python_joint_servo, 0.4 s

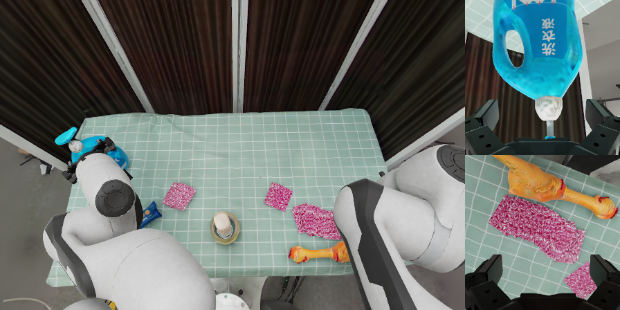R joints -21 -29 7 -155 4 127 92, 357 -339 240, 0 0 -100, -43 90 0, 85. L joints 84 -44 -88 -162 -36 191 105, 473 418 256, 51 66 -55, -79 61 0, 85. Camera 198 -37 890, 42 5 -90, 8 -100 -2
right.servo_j([-0.360, -0.500, 0.116, -2.705, 0.070, 2.209, 1.610])
right.gripper.move(0.085)
left.servo_j([1.469, -0.776, -1.536, -2.821, -0.635, 3.325, 1.836])
left.gripper.move(0.085)

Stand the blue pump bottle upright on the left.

finish()
